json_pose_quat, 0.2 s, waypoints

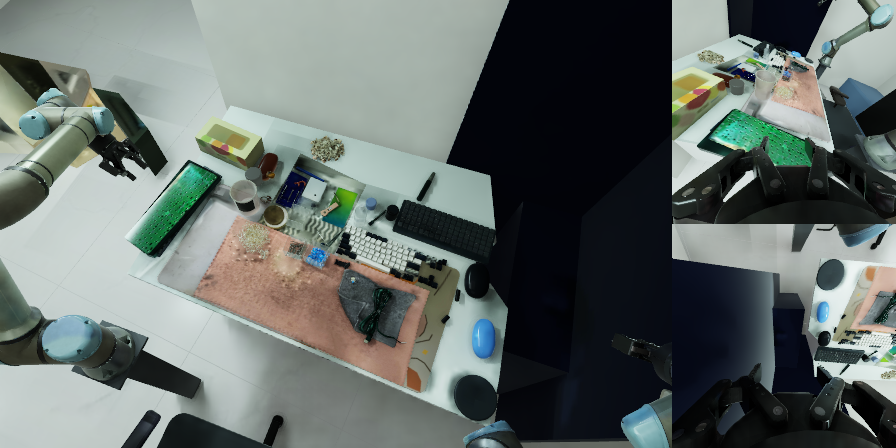R 367 -652 441, 48 -3 -88, 0 100 -4, 88. L 521 734 187, -14 -74 -66, -95 -9 30, 60. Camera -6 -126 1307, 44 15 -88, 33 -94 0
{"right": {"position": [0.367, -0.652, 0.441], "rotation": [0.248, -0.006, 0.969, -0.019], "gripper": 0.088}, "left": {"position": [0.521, 0.734, 0.187], "rotation": [0.366, 0.712, -0.567, 0.193], "gripper": 0.060}}

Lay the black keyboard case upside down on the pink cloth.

{"left": {"position": [0.530, 0.748, 0.144], "rotation": [0.480, 0.743, -0.446, 0.138]}}
